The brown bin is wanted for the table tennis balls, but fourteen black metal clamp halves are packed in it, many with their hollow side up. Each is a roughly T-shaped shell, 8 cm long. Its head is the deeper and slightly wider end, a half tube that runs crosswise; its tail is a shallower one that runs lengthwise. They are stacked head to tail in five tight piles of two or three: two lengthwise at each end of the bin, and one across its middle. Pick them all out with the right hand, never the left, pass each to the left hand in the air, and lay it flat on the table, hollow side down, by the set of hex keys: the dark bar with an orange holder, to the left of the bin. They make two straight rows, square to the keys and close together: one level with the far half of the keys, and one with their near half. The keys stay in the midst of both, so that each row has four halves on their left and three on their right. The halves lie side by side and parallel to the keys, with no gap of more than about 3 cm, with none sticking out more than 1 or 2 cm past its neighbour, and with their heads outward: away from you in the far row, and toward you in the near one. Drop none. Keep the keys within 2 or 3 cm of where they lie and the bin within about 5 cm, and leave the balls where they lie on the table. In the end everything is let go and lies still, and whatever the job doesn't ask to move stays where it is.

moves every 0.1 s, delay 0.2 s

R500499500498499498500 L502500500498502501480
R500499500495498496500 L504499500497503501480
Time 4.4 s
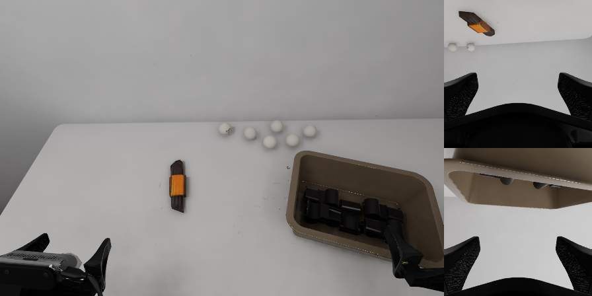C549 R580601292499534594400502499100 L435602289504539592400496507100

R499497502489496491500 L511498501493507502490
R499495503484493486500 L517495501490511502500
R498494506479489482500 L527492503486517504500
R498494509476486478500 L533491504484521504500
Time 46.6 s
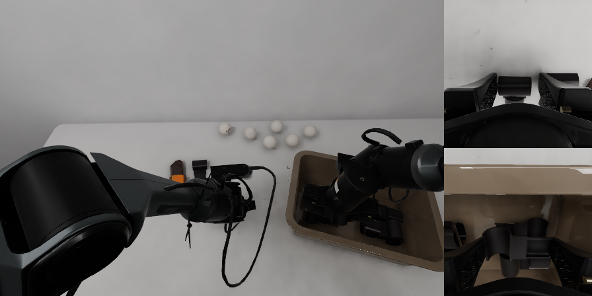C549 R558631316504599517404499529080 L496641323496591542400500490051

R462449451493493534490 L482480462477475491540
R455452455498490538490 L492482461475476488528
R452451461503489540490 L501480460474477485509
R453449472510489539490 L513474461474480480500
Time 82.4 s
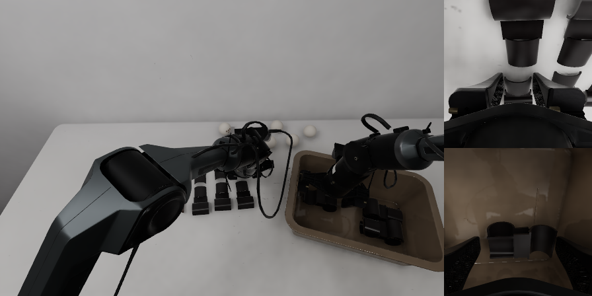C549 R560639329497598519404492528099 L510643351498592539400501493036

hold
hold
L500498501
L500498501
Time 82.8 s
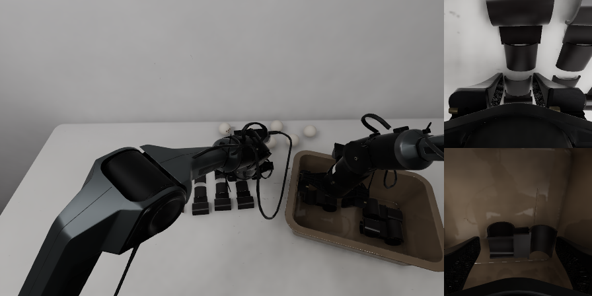C549 R560639329497598519404492528099 L510644350498592538400501493036

L500498501
L500498501
L500498501
L500498501
L500498501
L500498501
hold
L500498501
L500498501
R500500500500500500471 L501499501501500500514
R500500500500500500471 L501498501501500500508
R500500500500500500485 L501499501
R500500500500500500491 L501499501
R500500499500500500491 L501499501
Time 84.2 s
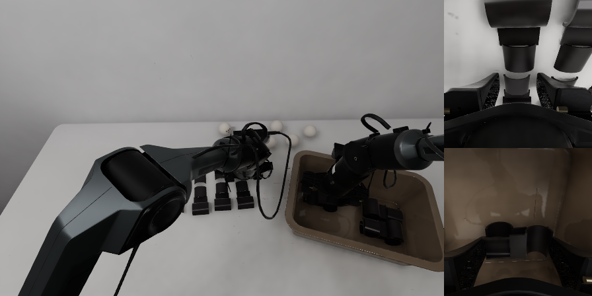C549 R560639329497598519404492528080 L509644350497593538400500492045

R500500499500500500491 L501499501
hold
R501495499 L502497500
R501491498 L502494499
R501475495 L502482493
R502461492 L501470488
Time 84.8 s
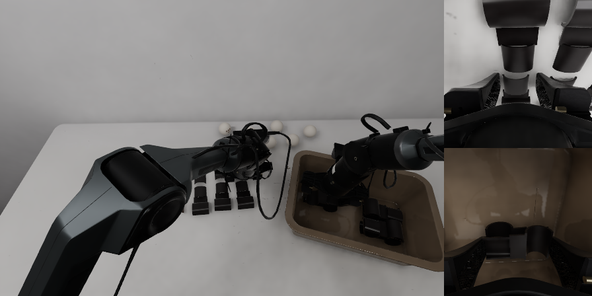C549 R560639329497598519404492528080 L509644350497593538400500492044

R497447480498499504490 L496461471492494494500
R490440470497497509490 L492459455483489489500
R474445456497493520490 L492464442475484483540
R462454446497490529490 L492468438472483480540
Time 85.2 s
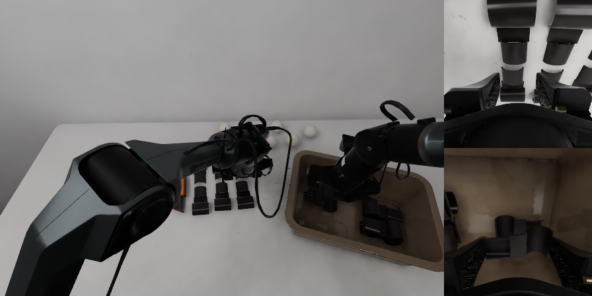C549 R560627326496598519404491527080 L508635345498594535401502488044

R454459445500488534490 L497468439471483477535
R451458450504487536490 L503464440472484475515
R452452461511488536490 L510456442474485472505
R455448468515489536490 L514451444475485471500
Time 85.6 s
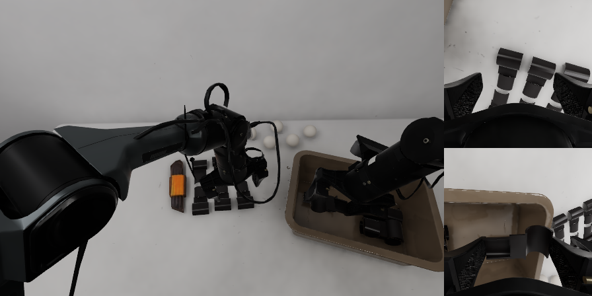C549 R548612309465593515409463518080 L505624325515599506408516465091

R461445476520492535490 L518445450477486469500
R466442481523494534490 L519440454478487467500
R473440486527496531490 L519434460480487465500
R479438489529498530490 L519429464482487464500
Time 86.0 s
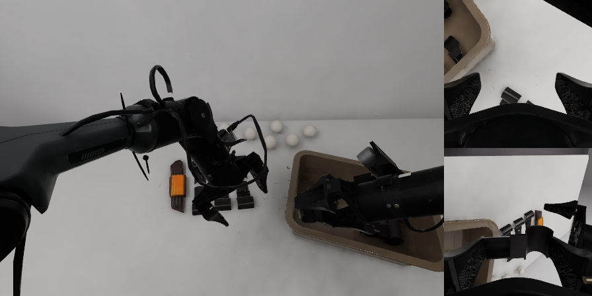C549 R536599300435573521426433503080 L508611309541590487422528445093

R487442492529501526490 L516425471485487463500
R493446493528503523490 L513422476487487462500
R497457495521503517490 L507426484490488464500
R499467497516502512490 L503431489492489467500
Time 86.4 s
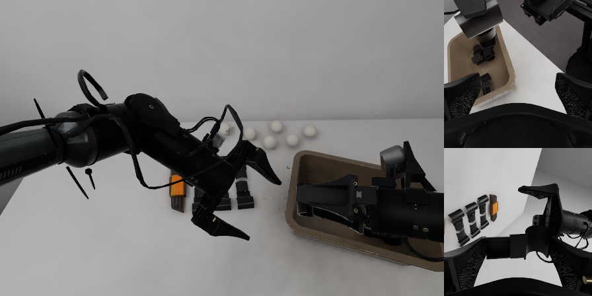C549 R529580295416537539452415477080 L513587296577560480449540424093

R499479498510501508490 L506444494495491473500
R499487498506500505490 L510456496497493478500
R499490498504499504490 L520473497499496485500
R499491498503499503490 L527485497501497491500
